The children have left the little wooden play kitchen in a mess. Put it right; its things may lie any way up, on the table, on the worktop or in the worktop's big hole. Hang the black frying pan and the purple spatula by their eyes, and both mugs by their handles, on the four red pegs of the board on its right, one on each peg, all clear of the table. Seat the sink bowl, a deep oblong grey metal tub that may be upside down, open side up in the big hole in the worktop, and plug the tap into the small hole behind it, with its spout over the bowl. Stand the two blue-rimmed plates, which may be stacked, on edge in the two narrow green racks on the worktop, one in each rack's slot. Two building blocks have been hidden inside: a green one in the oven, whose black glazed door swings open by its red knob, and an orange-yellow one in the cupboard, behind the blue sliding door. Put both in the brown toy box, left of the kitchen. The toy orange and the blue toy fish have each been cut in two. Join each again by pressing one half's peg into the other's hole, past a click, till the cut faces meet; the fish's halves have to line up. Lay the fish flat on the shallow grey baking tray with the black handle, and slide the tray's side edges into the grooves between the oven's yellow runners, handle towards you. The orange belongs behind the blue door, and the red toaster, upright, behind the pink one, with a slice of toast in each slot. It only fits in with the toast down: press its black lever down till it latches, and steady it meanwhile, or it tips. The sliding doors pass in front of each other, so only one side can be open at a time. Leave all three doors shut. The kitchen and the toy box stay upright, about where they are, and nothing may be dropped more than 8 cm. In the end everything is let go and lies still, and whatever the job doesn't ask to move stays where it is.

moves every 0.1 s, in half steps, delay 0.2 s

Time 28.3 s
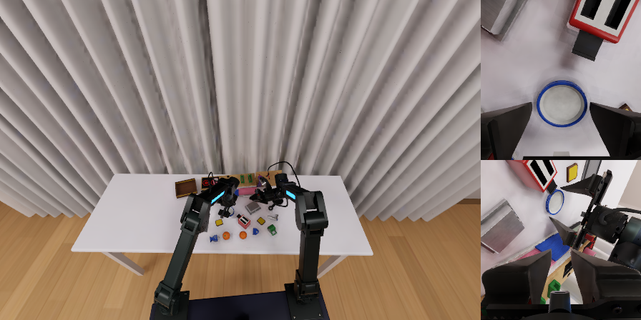C547 R514726391420558514440422482023 L484754389500600500465500406065

L502500500498500500479
L502500498498500500487
L502500498500500500487
L502500498500500500488
hold
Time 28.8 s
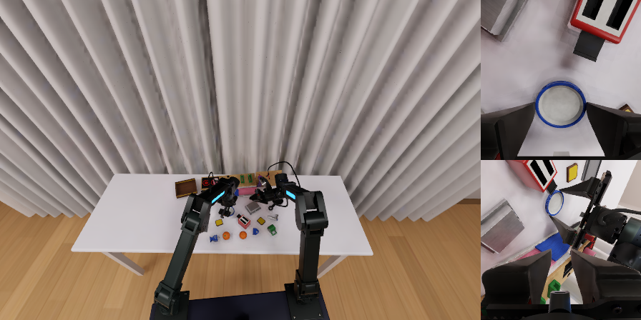C547 R514726391420558514440422482023 L484754389500600500465500406057

hold
L500482498
L498464498
L498450500
L498446504
L498466502
L498484500
L498494502
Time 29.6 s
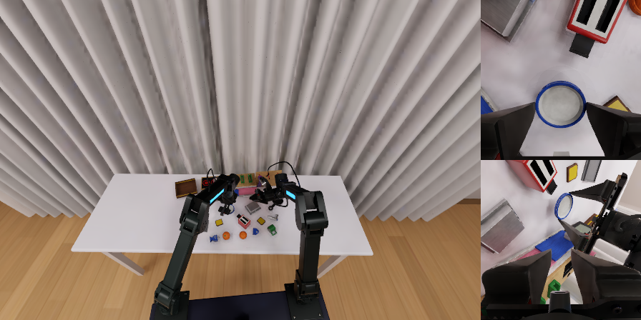C547 R514726391420558514440422482023 L484747388500600500465500406057

L498494502
L498496504
L500496504
L500496502
hold
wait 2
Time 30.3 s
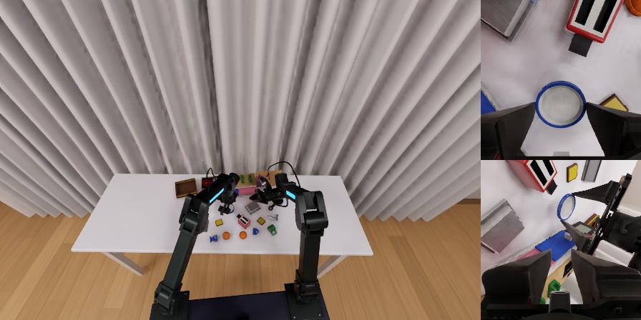C547 R514726391420558514440422482023 L484746388500600500465500406057

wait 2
L500514500
L500524502
L500526502
L500526500
L500522500
